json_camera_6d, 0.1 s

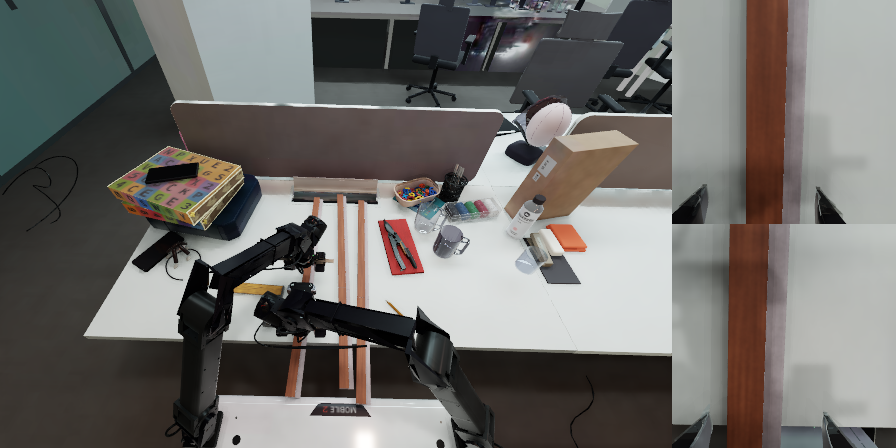R -87 274 756, -2 37 93, 100 2 1, 53. L -93 134 878, -1 40 92, 100 5 -1, 48. Camera 813, 2 -65 -76
{"right": {"position": [-0.087, 0.274, 0.756], "rotation": [0.016, -0.929, 0.369, 1.000, 0.021, 0.010], "gripper": 0.053}, "left": {"position": [-0.093, 0.134, 0.878], "rotation": [0.048, -0.916, 0.399, 0.999, 0.050, -0.006], "gripper": 0.048}}

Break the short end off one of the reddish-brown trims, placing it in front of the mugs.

{"right": {"position": [-0.091, 0.278, 0.752], "rotation": [0.020, -0.923, 0.383, 1.000, 0.020, -0.004], "gripper": 0.052}, "left": {"position": [-0.093, 0.134, 0.878], "rotation": [0.047, -0.916, 0.398, 0.999, 0.049, -0.005], "gripper": 0.048}}
